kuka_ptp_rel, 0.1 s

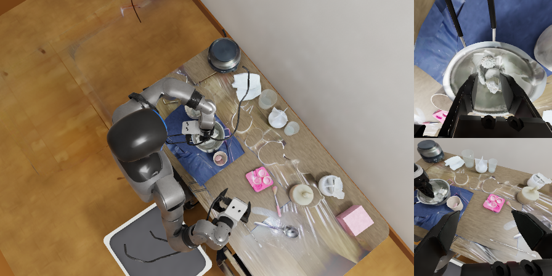R joints 13 -35 -69 -50 13 75 84, 163 -273 205, 75 32 -58, 38 -93 -3, 82. L joints -93 23 -92 22 26 -62 -53, 219 -7 57, -10 -1 -100, 63 77 -7, 35. Camera 81 -214 1182, 12 17 -98, 80 -60 0

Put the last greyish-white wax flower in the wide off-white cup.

L: PTP_REL {A1 1.13, A2 -0.66, A3 -0.02, A4 0.61, A5 2.13, A6 0.41, A7 1.13}
L: GRIP(33.6)
